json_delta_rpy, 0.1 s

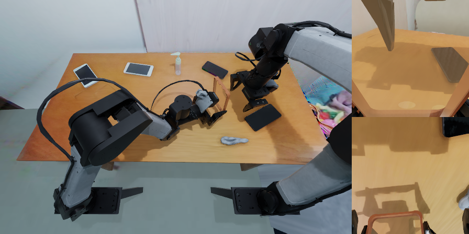R 346 -242 111, -5 13 -99, -95 -31 1, 97. L 343 -166 78, 41 -91 -11, -91 -41 1, 84. Camera 54 -3 565, 43 1 -90, 0 -100 -1

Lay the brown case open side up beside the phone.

{"right": {"position": {"x": 0.6, "y": 3.7, "z": 0.8}, "rotation": {"roll": 1.4, "pitch": 0.9, "yaw": -0.2}, "grip": 1.00}, "left": {"grip": 0.74}}
